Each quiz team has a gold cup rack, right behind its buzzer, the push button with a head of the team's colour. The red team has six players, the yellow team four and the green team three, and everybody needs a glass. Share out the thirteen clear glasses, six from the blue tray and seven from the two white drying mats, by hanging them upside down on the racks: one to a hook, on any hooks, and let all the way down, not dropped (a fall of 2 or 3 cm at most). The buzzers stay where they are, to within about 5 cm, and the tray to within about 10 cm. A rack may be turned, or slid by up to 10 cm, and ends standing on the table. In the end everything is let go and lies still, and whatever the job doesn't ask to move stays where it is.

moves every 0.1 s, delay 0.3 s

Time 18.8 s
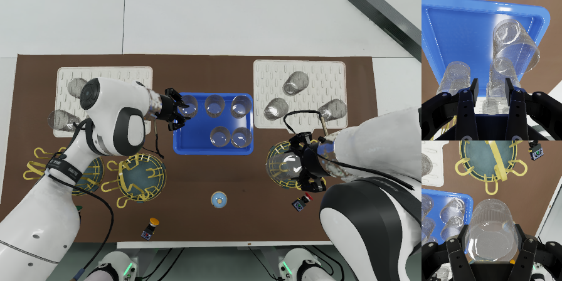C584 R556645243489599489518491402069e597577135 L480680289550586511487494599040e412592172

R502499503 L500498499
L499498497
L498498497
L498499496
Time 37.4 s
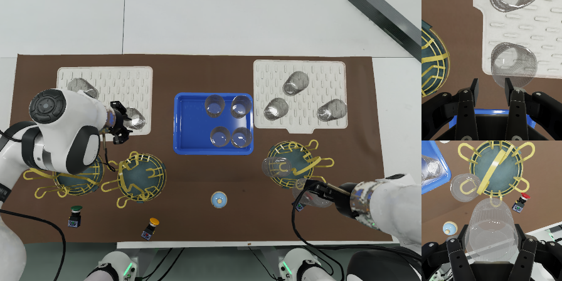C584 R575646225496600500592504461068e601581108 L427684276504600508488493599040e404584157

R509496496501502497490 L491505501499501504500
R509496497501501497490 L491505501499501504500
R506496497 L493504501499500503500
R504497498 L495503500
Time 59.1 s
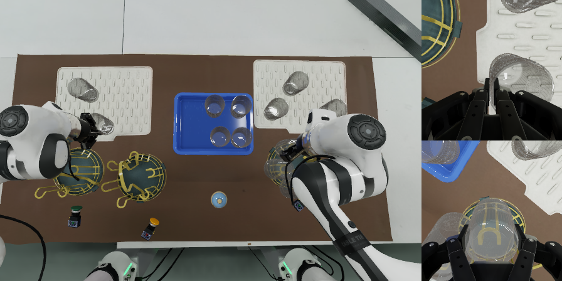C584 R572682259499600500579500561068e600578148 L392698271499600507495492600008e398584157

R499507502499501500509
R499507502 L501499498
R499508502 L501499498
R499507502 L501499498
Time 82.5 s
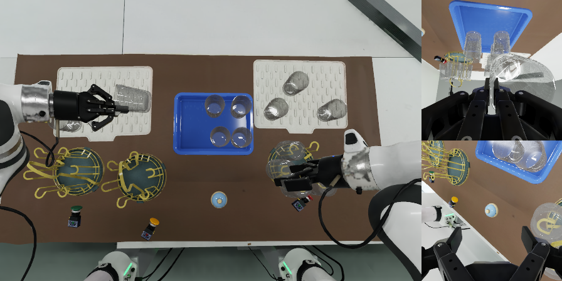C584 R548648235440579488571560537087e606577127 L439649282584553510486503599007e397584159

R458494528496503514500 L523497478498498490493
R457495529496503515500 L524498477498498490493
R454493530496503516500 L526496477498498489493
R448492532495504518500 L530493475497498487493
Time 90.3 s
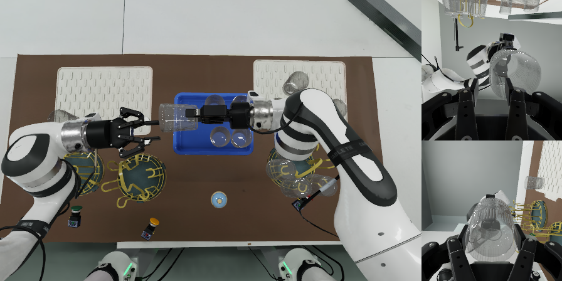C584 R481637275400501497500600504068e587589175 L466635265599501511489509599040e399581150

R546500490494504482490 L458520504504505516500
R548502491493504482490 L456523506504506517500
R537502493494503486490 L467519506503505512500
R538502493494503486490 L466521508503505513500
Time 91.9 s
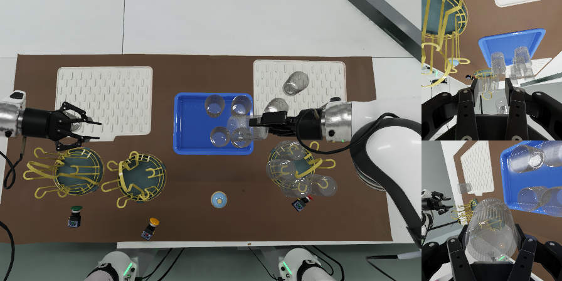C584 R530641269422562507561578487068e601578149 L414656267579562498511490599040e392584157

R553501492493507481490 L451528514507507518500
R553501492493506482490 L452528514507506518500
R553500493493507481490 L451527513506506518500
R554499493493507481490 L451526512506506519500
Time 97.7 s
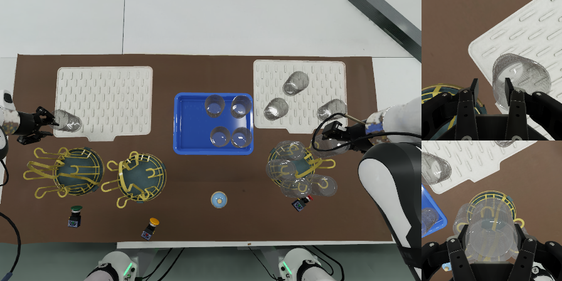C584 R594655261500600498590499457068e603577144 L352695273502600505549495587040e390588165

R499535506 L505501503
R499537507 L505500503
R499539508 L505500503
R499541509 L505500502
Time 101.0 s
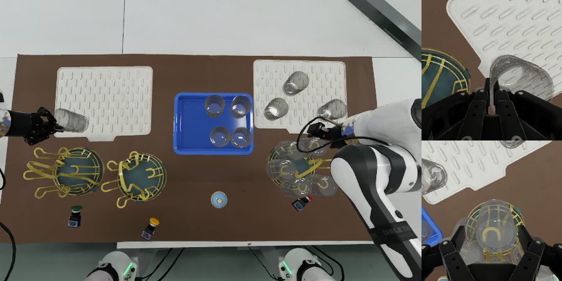C584 R593671265500600502590501457080e602578148 L369682272527596508545480587007e391584158

R480479491498499510507 L532474502500500488493
R471478491498498514507 L536473501500500486493
R465476491499497517507 L543471500500501484493
R459475491499496519500 L547471498500501483493
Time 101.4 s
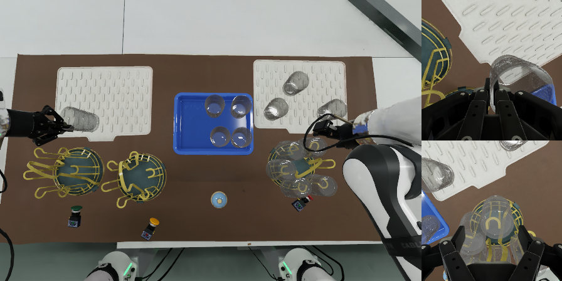C584 R592662265498600502590503456080e603577145 L383674271541591509542473586007e392583155

R454475490499496521500 L548472497500501483493
R452476490499495521500 L547474496500501484493
R449479490500495521500 L548475494500501483493
R447481491500495520500 L549475493500501483493
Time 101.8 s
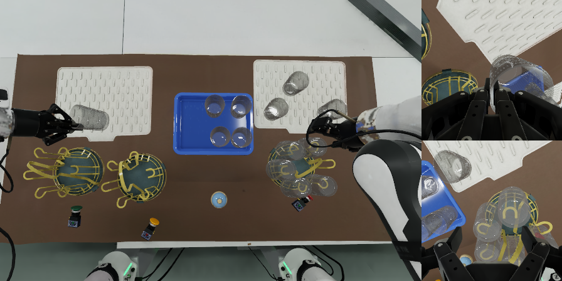C584 R583657265484599502588515455087e603577145 L395669272555583509537466586007e393583154

R448482490500495520500 L549476493500501483493
R447483491501495520500 L549475493500501483493
R447483491501495521500 L550475493500501483493
R449484492501496520500 L549475493500501483493
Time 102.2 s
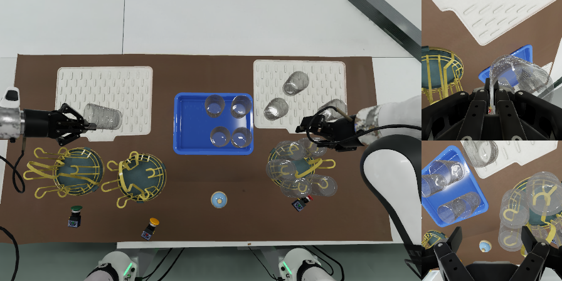C584 R569653264466594501584531456087e602577145 L408664271568573510531460586007e393582153

R449486493501496521500 L550474492500501483493
R448487493501496521500 L551473492500501483493
R449490494502496520500 L549473492500502483493
R449491496502496520500 L550473492501502483493
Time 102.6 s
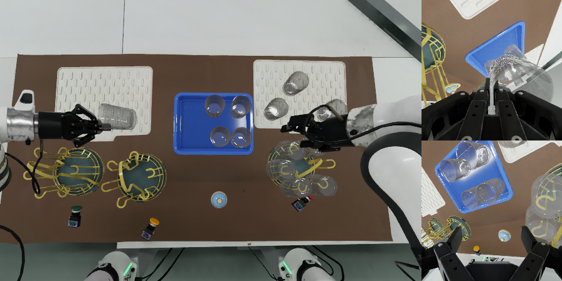C584 R555648263450586501578546457087e602577145 L422660271579561511523454586007e395582152

R448491497502497520500 L550473493501502482493
R450491497503497520500 L549473493501501482493
R450491498503498520500 L549473492500502482493
R450490498503498521500 L549472492500502482493
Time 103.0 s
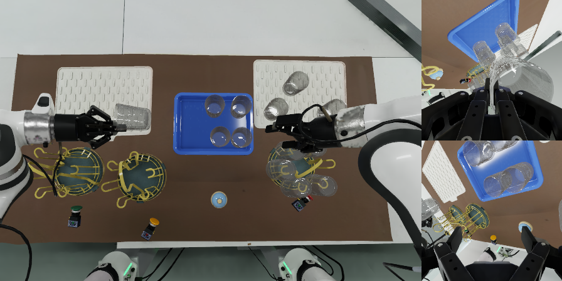C584 R541644262435576499569559458087e601578146 L436656270587547511516450585007e396582152

R451490498503498520500 L548472492501502482493
R451490498503498520500 L547472493501502482493
R450490498503499520500 L547473494501502482493
R452490498503499520500 L544473495501502482493
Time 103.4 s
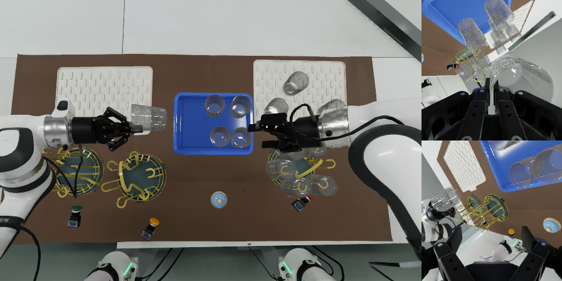C584 R526641262422562498557571459087e600578148 L450652269594532512507448585007e397582152

R451490498503499520500 L540475496501502482493
R451489499503499520500 L537477497501503483493
R453489499503499519500 L533479499500503484493
R453489500503499520500 L527482501500503486493
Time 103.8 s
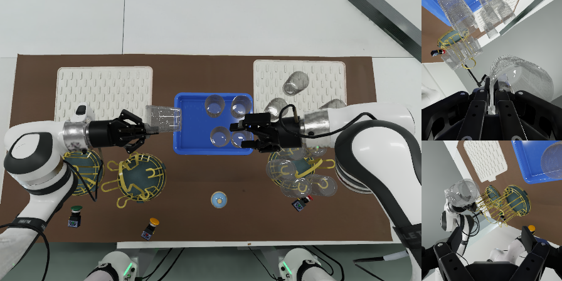C584 R512638261412547497544580460087e598579151 L463647267598517513498446584007e399582152

R452487501503500521500 L522483502500503488493
R457488502503500519500 L517484502501503490493
R458488504504500520500 L512485502501503492493
R458487506504500522500 L509485502501502494493
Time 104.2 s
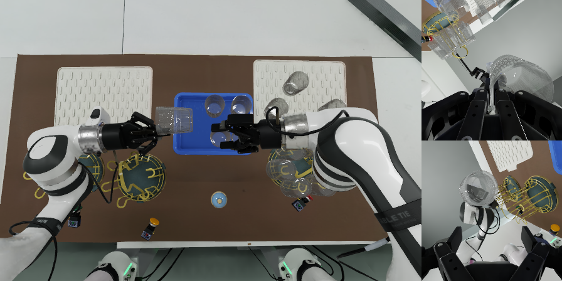C584 R498635260404529496529587460087e596580155 L471645266599504513491447584007e400582153

R464489510504499520500 L508486502501502495493
R472493514503499516500 L507486502501502495493
R483498521503499511500 L507486502501503495493
R490500526503500508500 L507486501501503495493
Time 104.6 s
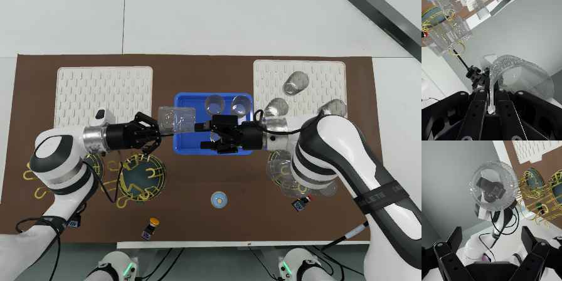C584 R486633259401512496512591460087e593581159 L473644266599501513489447584007e400583155

R494500526503500506500 L506489502500502496493
R496499525504500506500 L504492504
R498498522504500505500 L502495505
R499496517504500505500 L500498505
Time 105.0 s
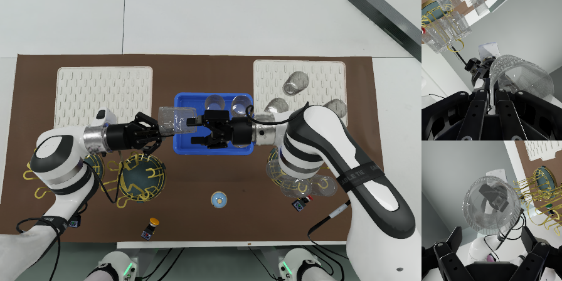C584 R481635264400504495506591459087e590585166 L474642265599498512489447584007e400583155

R500496514503500505500 L499499504
R500496512503499505500 L499500503
R500496512503499504500
R500497512503500504500
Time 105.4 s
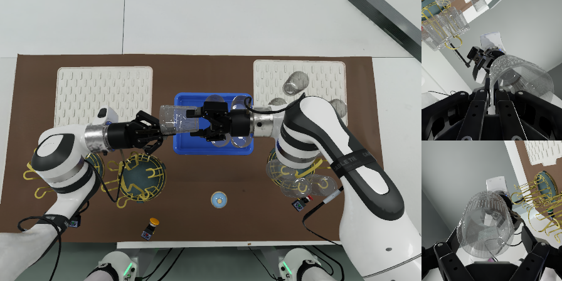C584 R481637269400504496505591459087e589587171 L475641266599496511488446584007e401583155

R500497511503500504500
R499497509503499504500
R499496507503499504500
R499495505504499504500
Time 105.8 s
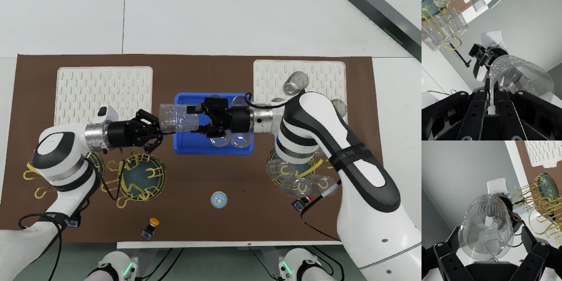C584 R481637272400503496504591459087e588588173 L475641267599496511488446584007e401583156

R500494504504499503500
R500494503504499503500
R500493502503500503500
R500494502503499503500
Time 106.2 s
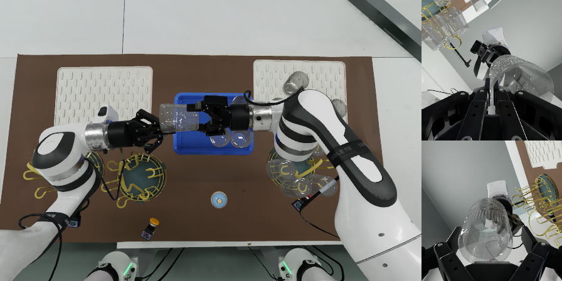C584 R481638273400502496504591459087e588589175 L475641267599496511488447584007e401583156

R500496502503500503500
R499497502502500502500
R498498502
R497499500
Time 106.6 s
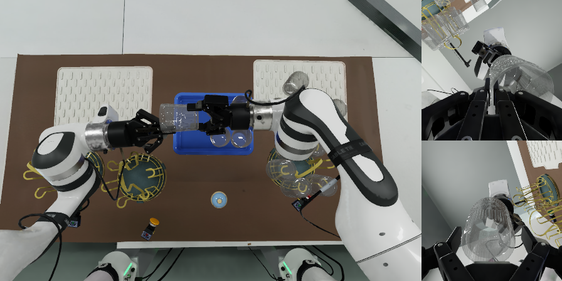C584 R481637273400502495503592460087e588589175 L475641267599496511488447584007e401583156

R497499500
R498499499
hold
L499501499
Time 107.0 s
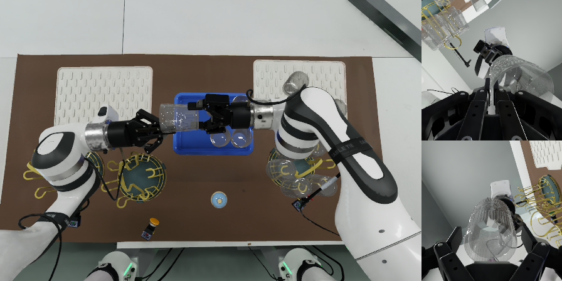C584 R481637274400500495502593462087e588590175 L475641267599496511488447584007e401583156

L499502499
L500502499
L500502498
L500502498
L500502498
L500502498
L500502498
L500502498
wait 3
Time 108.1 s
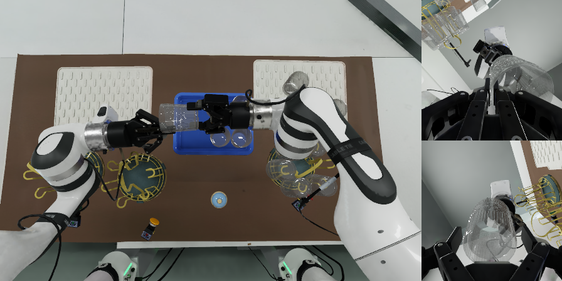C584 R481636274400500495502593462087e588590175 L475640267599496511488447584007e401583156

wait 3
R500500500500500500460
R500500500500500500460
R500500500500500500460
R500500500500500500460
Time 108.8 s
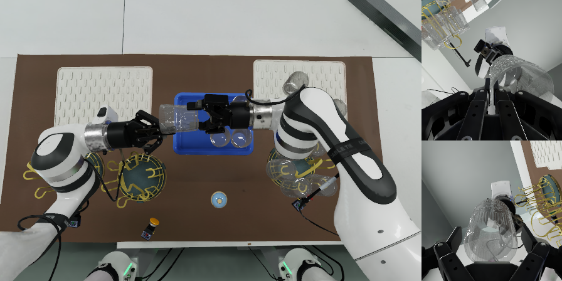C584 R481636274400500495502593462087e588590175 L475641266599496511488447584007e401583156

R500501500500500500460
R500501500500500500460
R500501500500500500460 L500501501501500501533
L500501501501500501533
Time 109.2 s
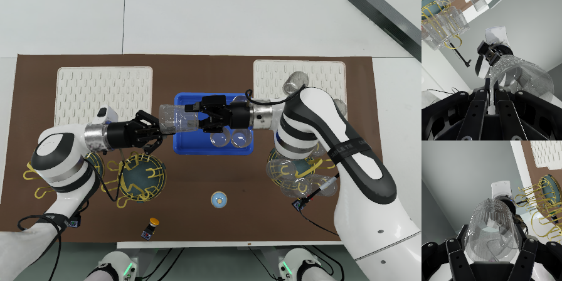C584 R481636274400500495502593462069e588590175 L475641266599496511488447584007e401583156

R502501500 L496501501501500501533
R504500499 L493502501501500501522
R508500499 L486503501500501501509
R513500499 L479504501
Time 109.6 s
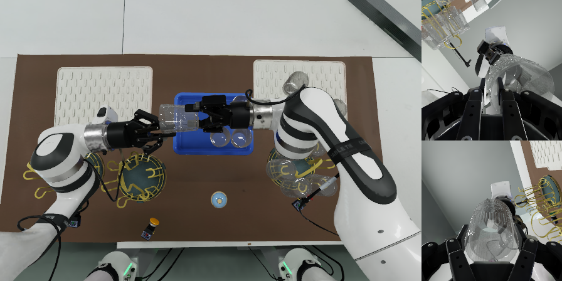C584 R481636274400500495502593462069e588590175 L475640266599496511488447584025e400583156

R519499498499501499490 L468500495
R525498496498502497490 L460494489
R525496493497502496490 L462492486
R534494487495504492490 L460489481
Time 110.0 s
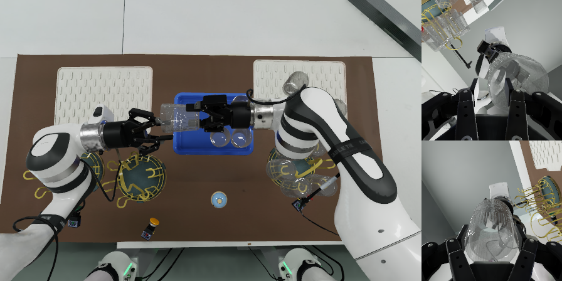C584 R481637275400500496502592462069e588590175 L473640267599497512489446583040e400583155

R542493483492506487490 L460488477
R539493481493505487490 L468490480
R544491478492506487490 L478494485498501498500
R547493476492507486490 L487498490498501498500
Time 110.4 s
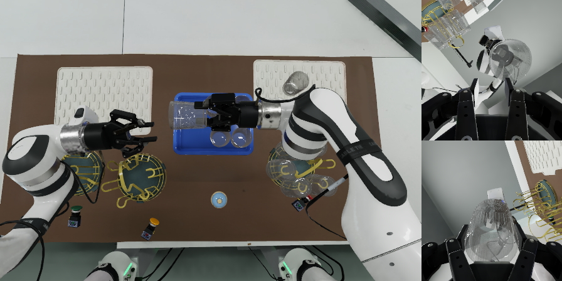C584 R488638277400504500503591459069e590588173 L461638264599498511489445583040e398582152

R546497477491507486490 L494501493497501498500
R549497476491508485490 L496503495497502498540
R550497475490508485490 L496502495497502498540
R545497477491507486490 L496502496498502499540
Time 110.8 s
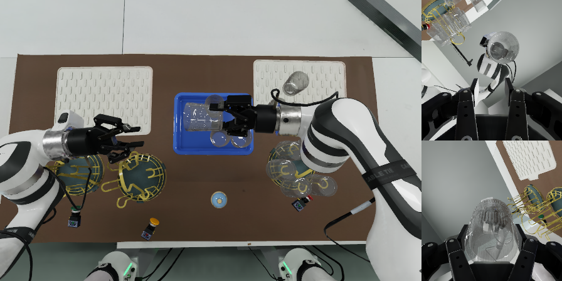C584 R497637275401515506511588453069e593583165 L454635261599498512489445582040e397581147

R547497476491508486490 L496502496498501499534
R549498477491508485490 L496502497498501499521
R545499478492508486490 L496501497498501499509
R547498478492508486490 L497501498
